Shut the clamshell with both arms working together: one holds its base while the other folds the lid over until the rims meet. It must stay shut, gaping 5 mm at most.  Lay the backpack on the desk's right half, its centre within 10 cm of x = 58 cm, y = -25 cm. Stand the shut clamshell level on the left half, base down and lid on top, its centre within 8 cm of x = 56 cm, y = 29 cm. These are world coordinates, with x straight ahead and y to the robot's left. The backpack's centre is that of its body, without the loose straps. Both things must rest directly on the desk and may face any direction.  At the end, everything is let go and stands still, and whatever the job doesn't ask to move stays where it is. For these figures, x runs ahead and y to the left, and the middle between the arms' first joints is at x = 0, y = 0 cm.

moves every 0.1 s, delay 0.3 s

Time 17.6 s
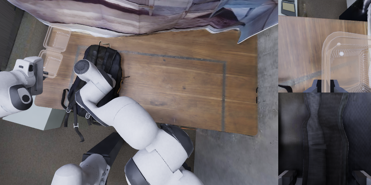C582 R438706295500600499597500476078e512605215 L365685303512590541524457587002e375578188

R499504501501501500460
R498504500500500501460
R499503500500500501460
R499503500500500501460
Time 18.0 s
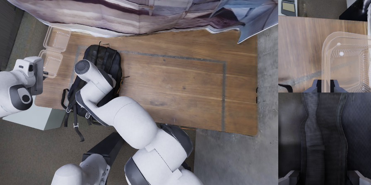C582 R438706295501600499597499476057e511606215 L365685303512590541524457587002e375578188

R499503500500500501460
R499495500
R499487500
R499472500
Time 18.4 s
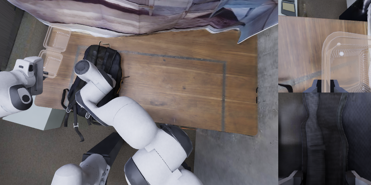C582 R438706295501600500597499476053e511605215 L365685303512590541524457587002e375578188

R500458500
R501469499
R501490499
R500504499
hold
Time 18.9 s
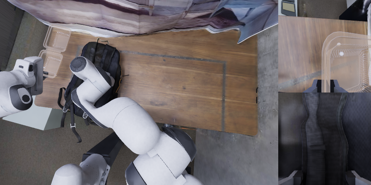C582 R438696296500600500597500475053e512602213 L365685303512590541524457587002e375578188

R499492501
R500493501
hold
hold
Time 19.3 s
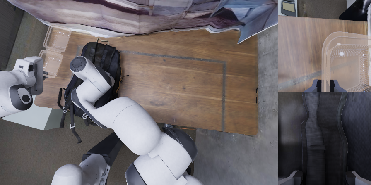C582 R438696295500600500597500475053e513601213 L365685303512590541524457587002e375578188

hold
R510490499
R521481499
R531477498
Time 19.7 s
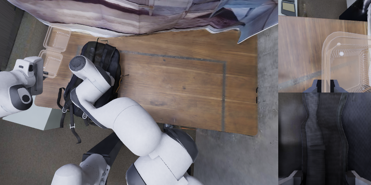C582 R438696295500600499597500476053e514599213 L365685303512590541524457587002e375578188

R531481497
R531491496
R532494497
R534496498
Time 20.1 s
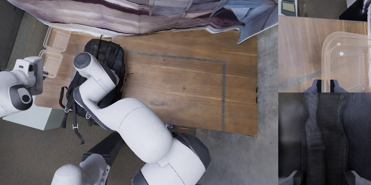C582 R447688295500600500597500475053e518592210 L365685303512590541524457587002e375578188

R534498497
R534500496
R534500497
R534499498
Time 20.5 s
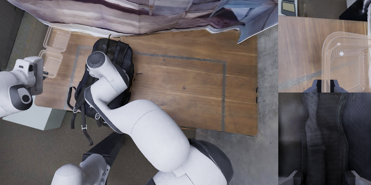C582 R461686294500600499597500475053e525584208 L365685303512590541524457587002e375578188

R534499498
R534499497
R534499497
R534499497
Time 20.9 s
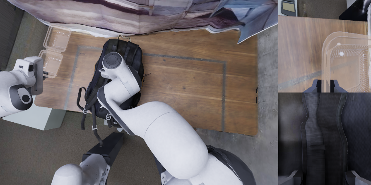C582 R475686293500600499597500476053e531579205 L365685303512590541524457587002e375578188

R533500497
R534499498
R534499498
R534499498 L508501502501506499500
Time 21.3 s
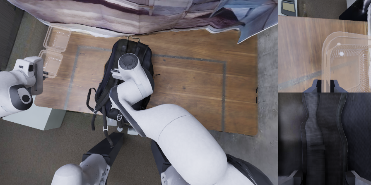C582 R490686292500600499597500476053e537574202 L365685303512590541524457587002e375578188

R533499497 L516502503502512498500
R533499497 L519503504502514496500
R534499498 L516502503502514496500
R534499498 L516502503502514496500
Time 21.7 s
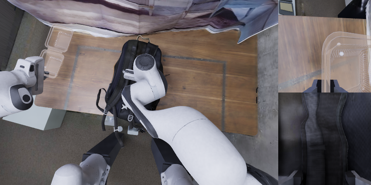C582 R504686292500600499597500476053e541571199 L368685303515590541530456585002e374579187

R534499498 L518502503502514497500
R533499497 L517502503502513497500
R533499498 L518502503502513497500
R533500498 L517503503502514496500
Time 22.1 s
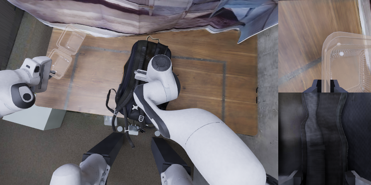C582 R518686291500600499597500476053e546569197 L375686305528587540544451576002e367586185

R534499498 L516503502502514496500
R534499497 L516503502502514496500e491514502
R534499498 L517503502501514497500e494512504
R533499498 L518503503501514497500
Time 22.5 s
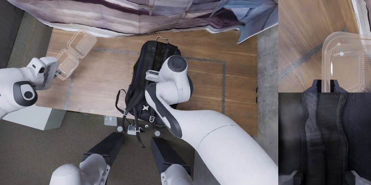C582 R533686290500600499597500476053e550567195 L383688306540585536556447564002e362593185

R533499498 L517503504502514496500
R533499497 L515505502502513496500
R533501498 L516505501502514497500
R533505498 L519506502502514497500
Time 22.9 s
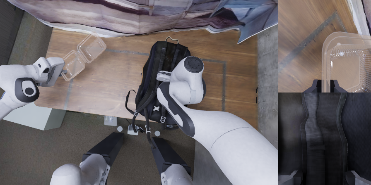C582 R547686289500600499597500476053e553567194 L390690307550582528565443550002e359599186

R533508499 L522507502502513497500
R531513499 L523509502502513497500
R529516499 L522510501502513497500
R525520500 L522510502501513497500
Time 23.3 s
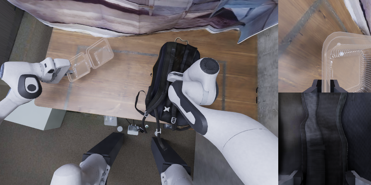C582 R561687288500600499597500476052e557567193 L398693307559578520571438534002e356606189

R524523500 L522511501501513497500e502511516
R521526501 L522511500502513497500
R519528500 L522511501502513496500
R510522501 L521512500502513496500
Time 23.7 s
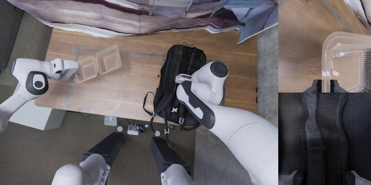C582 R573695287500600499597500476052e561570197 L408697308565575510573434518002e355613194

R503516501 L520513500502513497500
R499507502 L520512499502513497500
R500505501 L520512499501513497500
R500503500500500500520 L511508500500507498500e505504511
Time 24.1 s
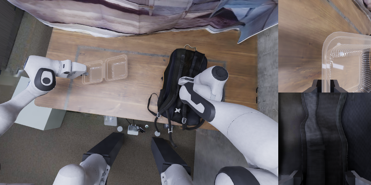C582 R579705287499600499597500476052e564575203 L417703307569572499572431502002e356619201

R500503500500500500520 L503502501e503497505
R500503500500500500520 L498496500
R502504499 L499497499
R502504499 L501498498
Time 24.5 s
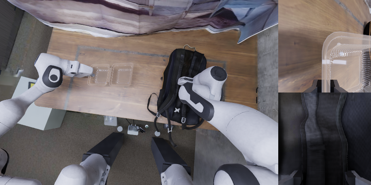C582 R579706287499600500597501476061e564575204 L424708307571570491570429492002e358624206

R501503499 L501498500
R501502499 L500499500
R499486499500499500500
R496471500501497501500
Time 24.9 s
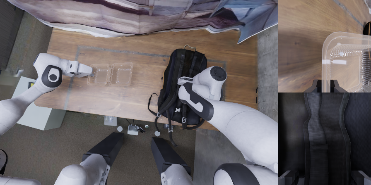C582 R579707287499600500597501476072e564575204 L423707307571570491569429492002e358623206

R494461500502497501500
R494471499
R494482499502497502500
R493484500502496503500
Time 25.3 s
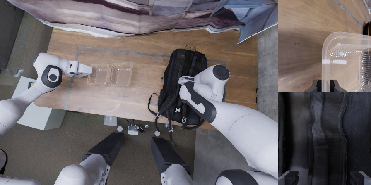C582 R579700288499600501598501478072e564573201 L423707307571570491569428492002e358623206

R493481500503497502500
R494483499502498501500
R494489499501498501500
R496491500501498501500
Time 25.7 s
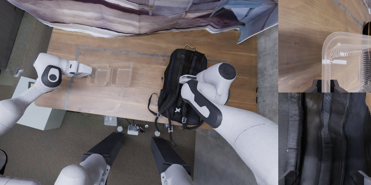C582 R577691288496600504598504482072e563569195 L423707307571570491569428492002e358623206

R497491500
R496491499501499501500
R496491499501498501500
R496491499
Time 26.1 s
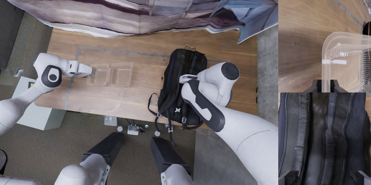C582 R575687288495600506599506485072e562566192 L423707307571570491569428492002e358623206

R497493499501499501500
R498496499
R499498499
R499498500
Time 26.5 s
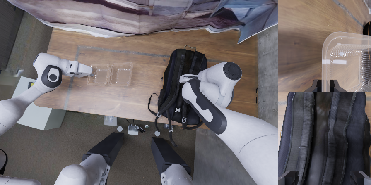C582 R574684288494600507599507487072e561565190 L423707307571570491569428492002e358622206

R498498500
hold
hold
hold
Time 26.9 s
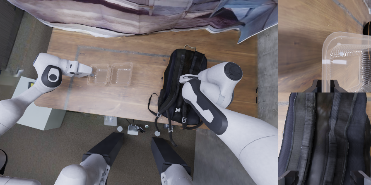C582 R574684288494599508599507488072e561565190 L423707307571570491569428492002e358622206

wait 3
R488501502504494503460
R476502503508488506460
R470503503510486508460
R473503503510486507476
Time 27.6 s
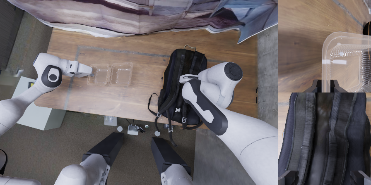C582 R574683288494599508599507488072e561565190 L423707307571570491569428492002e358622206

R474502504510486507500
R472503504510487507500
R472504504510487508500
R473504504510486508500
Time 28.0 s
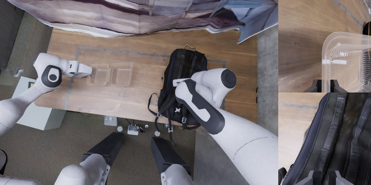C582 R561684290481596519598517512009e561565189 L423707307571570491569428492002e358622206

R474503505510486508500
R473503505510487507500
R472503506510487507500
R472503505510486508500
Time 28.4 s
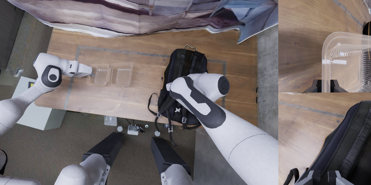C582 R549685291466590527591524535010e563566191 L423707307571570491569428492002e358623206

R473502505510486508500
R474503505510487508500
R473503505510487508500
R473503505510486508500
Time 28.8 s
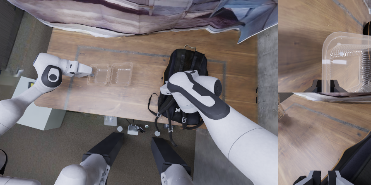C582 R537686293451582531579525556010e567568194 L423707307571570491569428492002e358623206

R474503505510486508500
R474504504510487507500
R474505504510487507500
R475505504510487508500
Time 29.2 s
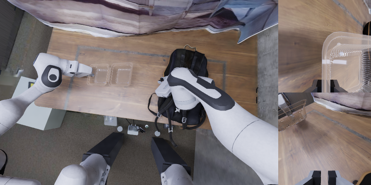C582 R526687294437571530562523575010e574573198 L423707307571570491569428492002e358623206

R474505505509487508500
R472506506508488506500
R469507505507489505500
R467508505507490505500
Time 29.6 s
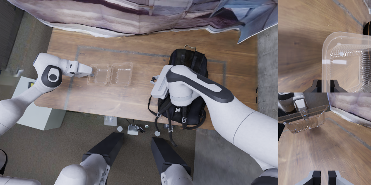C582 R515689295424560525543517589010e580580204 L423707307571570491569428492002e358623206

R469510505507491505500
R470511506507491505500
R469511505507490505500
R468511505507489505500
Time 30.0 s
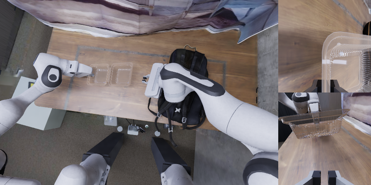C582 R501691297416552519527509596010e582589211 L423707307571570491569428492002e358623206

R469508506504494503500
R468505506
R482495503500500498500 L500501500501500501500
R496489501499500497500 L500502500501500502500
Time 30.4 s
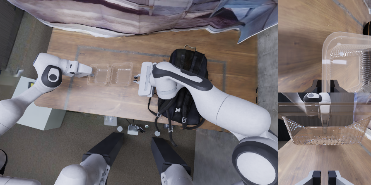C582 R488695298411544511513501599010e581598217 L423707307571570491569428492002e358622206

R507487501499501495500 L500506499500500505500
R505491499499500494500 L500508499500500507500
R497496498499499493500 L500510500501500509500
R496497500499499493500 L500511500502500509500
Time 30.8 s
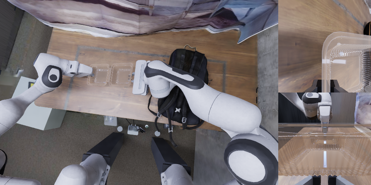C582 R482692300412546511513500599010e576598219 L423707307570571491571430491002e359622206

R494499501499500493500 L499513500502500510500
R492500502499500493500 L500513499501499510500
R489503502499500493500 L500512499501499510500
R488504502499500493500 L500511500501500510500
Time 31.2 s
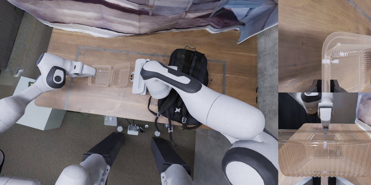C582 R482689299417554510512500599010e571592217 L423712307560579492579439490002e361618209

R485503503499500494500 L499511500501500509500
R482502503499500494500 L500510500501500507500
R479498504499500494500 L500507499501500505500
R477496503499500493500 L500505499501500504500
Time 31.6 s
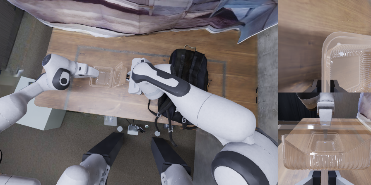C582 R477690300422562509512500599010e564589217 L423716307549587494586451489002e364614212

R479494504499500494500 L499503499
R483495504499500496500 L499503499
R488498503499500497500 L499503499
R492499503 L499503499
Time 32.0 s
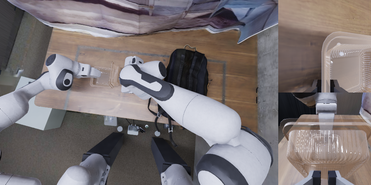C582 R468688301428569509512500599010e555588217 L423718307543590495589457489002e367612214

R492499502500500498500 L499503499
R492500501 L499503499
R493501501500500498500 L499503499
R493501502500500497500 L499503499
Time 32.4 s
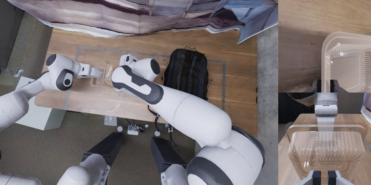C582 R463686302430571508512501599010e549587216 L423718307543590495590457489002e367611214

R493501502 L499503499
R493500502 L499503499
R496501501 L499503499
R499501502 L499503499
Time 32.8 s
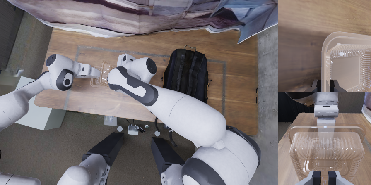C582 R460686302432573508512500599010e547587216 L423718307543590495590457489002e367611214

R500502501 L499503499
R500502501 L499503499
R499502501 L499503499
R499502501 L499503499
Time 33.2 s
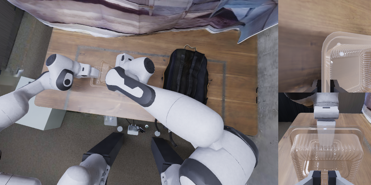C582 R459685302432573508512500599010e545588216 L423718307543590495590457489002e367611214

L499503499
L499503499
L499503499
L499503499
L499503499500500500512
L499503499500500500512
L500503499500500500509
hold
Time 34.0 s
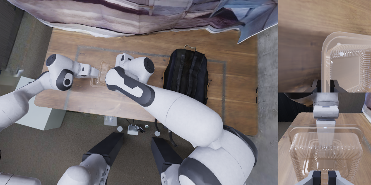C582 R458686303433573508512500599010e545588216 L423718307543590495590457489003e367612214

hold
hold
L497494500501502499500
L495489500503504498500
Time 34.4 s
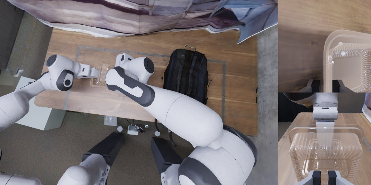C582 R458686303433573508512500599010e545588217 L423719307543590495590457489013e367612214

L492483500507508496511
L491482499510512494511
L491485499510514493507
L491489500510514493500
L494493501510513494500
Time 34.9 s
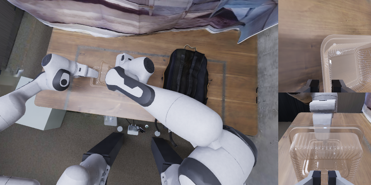C582 R458686303433573508512500599010e545588217 L420714308545589498586455477020e364612211

L494496501511513494500
L493498500511514494500
L492499501510513493500e492516491
L493500501510513494500e494515493
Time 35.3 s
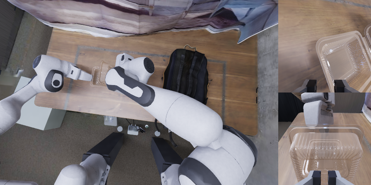C582 R458686303433573508512500599010e545588217 L417710308553585501575454453024e359617204

L495499501510514494500
L497500501510514494500
L495503501510513493500
L497504500511513493500
